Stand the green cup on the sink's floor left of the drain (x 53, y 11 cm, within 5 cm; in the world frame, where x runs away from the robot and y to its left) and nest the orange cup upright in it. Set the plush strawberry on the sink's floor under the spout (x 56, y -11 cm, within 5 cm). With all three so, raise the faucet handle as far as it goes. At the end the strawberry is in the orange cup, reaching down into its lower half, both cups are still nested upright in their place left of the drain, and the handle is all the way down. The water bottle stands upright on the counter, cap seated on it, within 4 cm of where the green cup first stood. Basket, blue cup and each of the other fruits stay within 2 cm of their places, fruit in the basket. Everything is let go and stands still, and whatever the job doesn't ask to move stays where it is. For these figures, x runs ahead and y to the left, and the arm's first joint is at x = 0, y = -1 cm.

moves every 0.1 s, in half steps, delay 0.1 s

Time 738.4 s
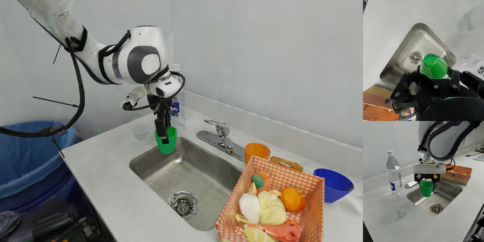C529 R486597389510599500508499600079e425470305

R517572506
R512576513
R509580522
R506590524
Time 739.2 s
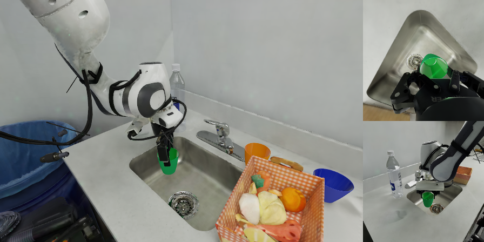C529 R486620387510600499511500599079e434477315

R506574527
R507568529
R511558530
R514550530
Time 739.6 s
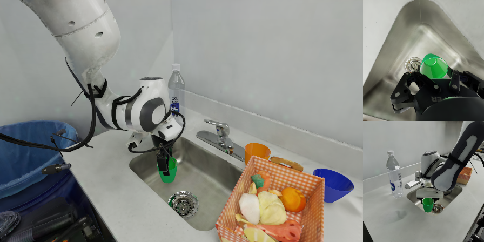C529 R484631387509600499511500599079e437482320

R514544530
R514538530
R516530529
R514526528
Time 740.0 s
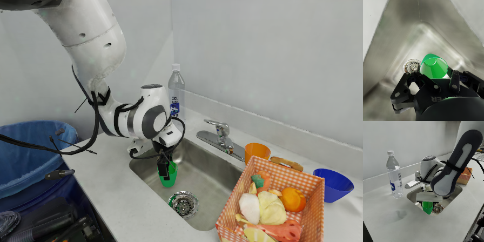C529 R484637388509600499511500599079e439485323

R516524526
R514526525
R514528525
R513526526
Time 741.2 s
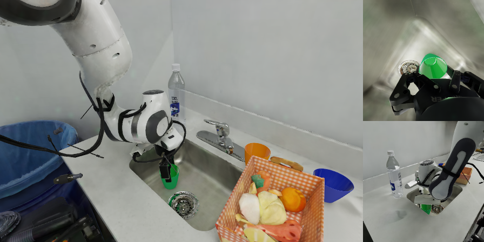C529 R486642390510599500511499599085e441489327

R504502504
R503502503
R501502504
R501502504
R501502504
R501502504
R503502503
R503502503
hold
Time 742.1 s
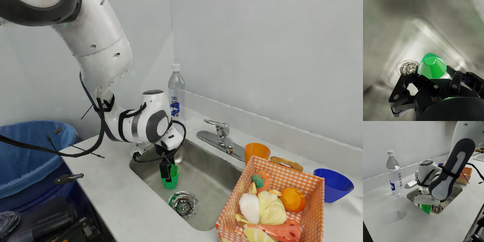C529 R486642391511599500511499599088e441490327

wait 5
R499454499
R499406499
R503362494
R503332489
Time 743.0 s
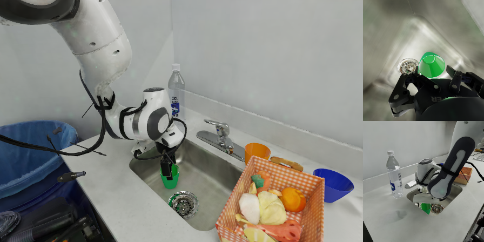C529 R487638392512599499511500599088e440488326

R511322476
R516326464500498506500
R524336452501496507500
R528346448501496507500
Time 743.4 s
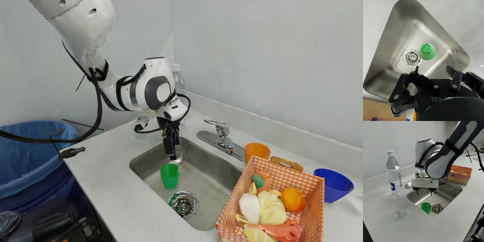C529 R493614392514599498513500599088e433478315

R531352448501496507500
R535354452501496507500
R547362457501496507500
R561370461504494507500
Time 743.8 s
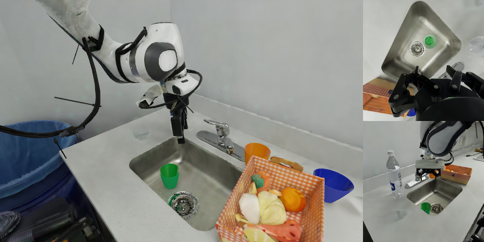C529 R501592385514599498513501599088e428471305

R568398465502482509500
R572424470501470510500
R548456481501472510500
R550472487501464513500
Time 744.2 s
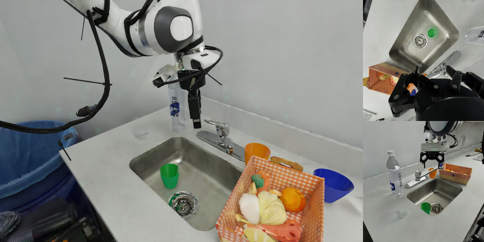C529 R513576380514599498507501600088e427469300

R558480493501456513500
R547488498501464513500
R561492496502462511500
R570496496501458513500
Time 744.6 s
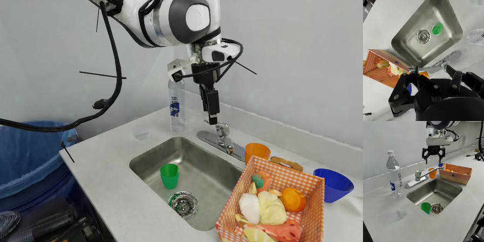C529 R521572377511599499491503600088e430470300

R559498500502462511500
R569498499502460511500
R575500499504458513500
R564500502504462513500
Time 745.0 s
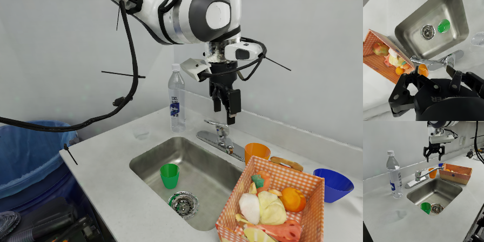C529 R531571375509600499473504596088e436473303

R574500501504460513500
R579500501504456513500
R568500506505462512500
R573506506505458512500
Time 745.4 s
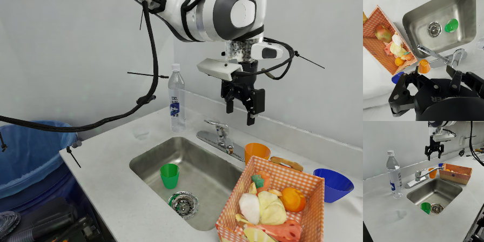C529 R542571372506600498457504590088e443477305

R576514507504452513500
R569538508505456512500
R565558509507466510500
R550564511507474510500
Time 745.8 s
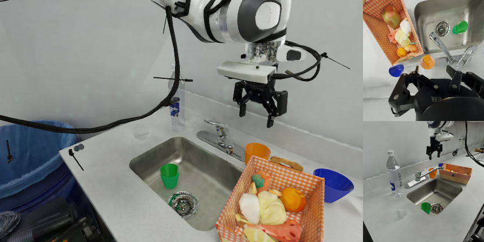C529 R553574370504600497441505580088e452484308

R530564516508482509500
R517554519508488506500
R508544520510492505500
R505534520511492503500
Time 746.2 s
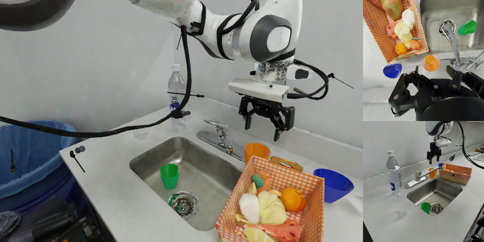C529 R557585369501600496436504577088e458490310

R505526517510492502500
R505522514510494502500
R505520514511494501500
R504520513511494501500
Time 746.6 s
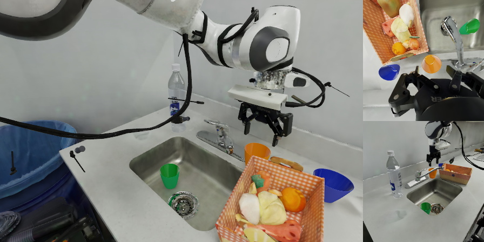C529 R558589370501600496435503576088e459492311

R502520511510494502500
R499520511510494502500
R499514511510494502500
R499508511510494502500
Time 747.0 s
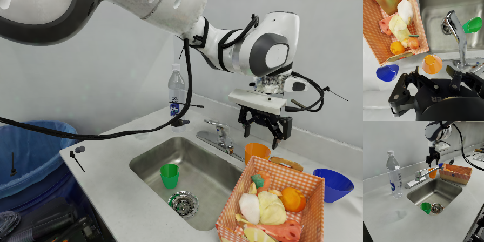C529 R558592370501600496435503576088e460493311

R498504510510494502500
R498500510510494502500
R498500510510494502500
R498500510510494502500
R498500510510494502500
R498500510510494502500
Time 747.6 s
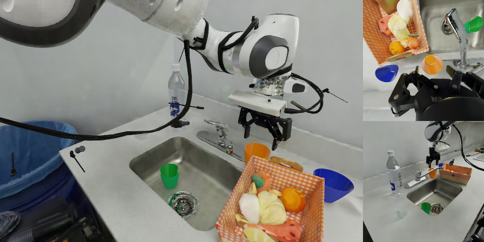C529 R558593370501600496435503576088e460493311

R498500507510496502500
R497502503507498502500
R496502501
R494500503
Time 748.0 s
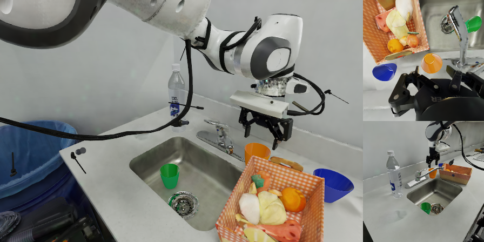C529 R559593371500600500434500575088e461493310

R493500504
R494500503
R496500501
R494500500
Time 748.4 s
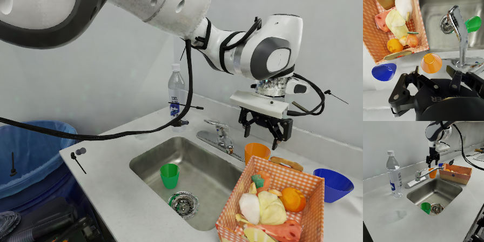C529 R559593372500600500434500575088e461493310

R494500500
R494500500
R494500500
R494500500
R494498500
R496498498
R496496498
R496496498
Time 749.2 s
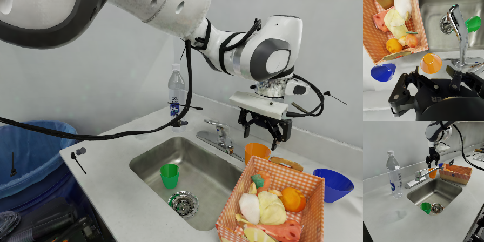C529 R558593372500600501434499575088e461493310

R496496498
R496496498
R499510499
R499526499
R500524500
R500532500
R504534502
R506538503
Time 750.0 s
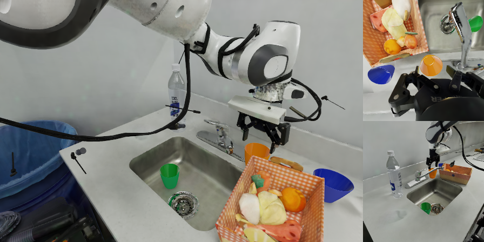C529 R557596371500600501434499575088e461493310

R507530502
R508528503
R508526503
R508526503
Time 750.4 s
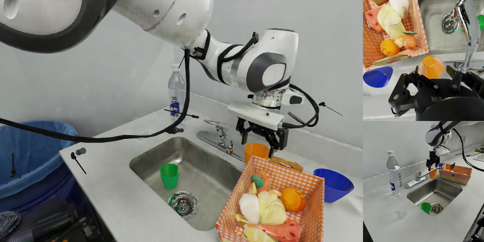C529 R557600371500600501434499575088e462494311

R508528503
R508528503
R508524503
R508518503
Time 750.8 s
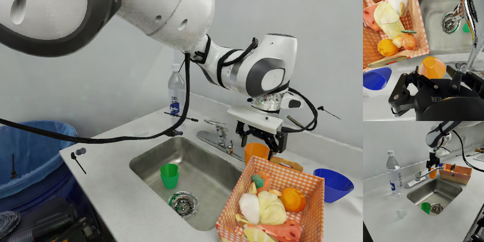C529 R557603371500600501434499575088e462495311

R508512503
R508508503
R508508503
R508508503500500500460
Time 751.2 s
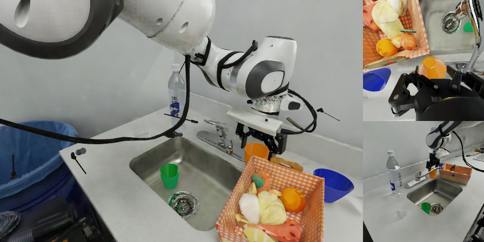C529 R557604371500600501434499575088e462496311

R508506503500500500460
R508504503500500500460
R507502505500500500460
R506502503500500500460
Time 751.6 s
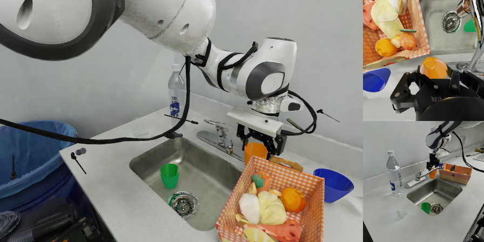C529 R557604371500600501434499575078e463496311

R506502503500500500460
R506502503
R506502503
R506502503
R506502503
R504502502
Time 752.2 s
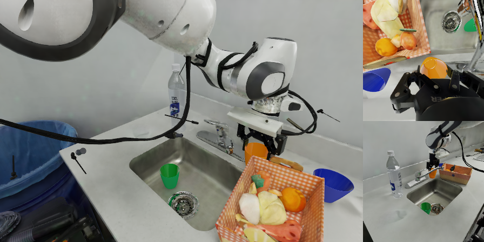C529 R558604371500600501434499575078e463496311

hold
hold
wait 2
R497456500
R497408500
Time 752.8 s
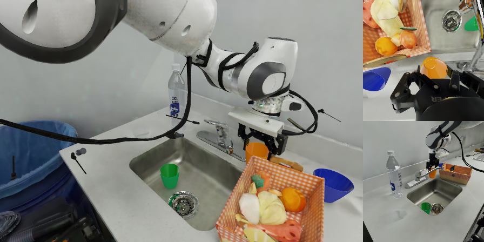C529 R559604372500600501434499575078e463496311

R496364498
R493332495
R488318492
R485318489
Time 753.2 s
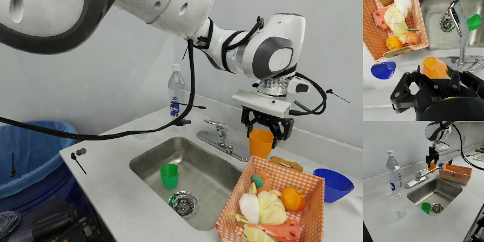C529 R560589373500600501434499575078e461494310

R468328494
R455338498
R429378505499508501490
R410412508499520501490
